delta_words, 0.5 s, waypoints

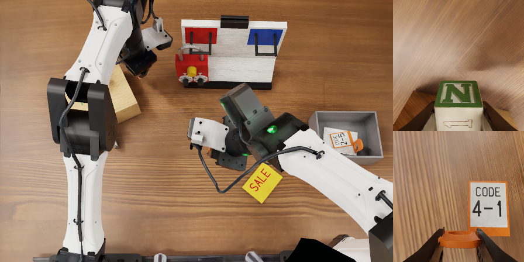R 30 796 237, -47 87 14, 18 -6 98, 26. L -153 845 461, 0 100 1, 66 1 -75, 29. Camera 910, -1 94 33, 100 1 0

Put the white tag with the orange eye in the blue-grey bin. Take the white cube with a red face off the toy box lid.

R right 70 up 2 near 2 tipaway 2 cw 1 tipright 5 close 12 L right 6 down 35 near 2 cw 2 close 11
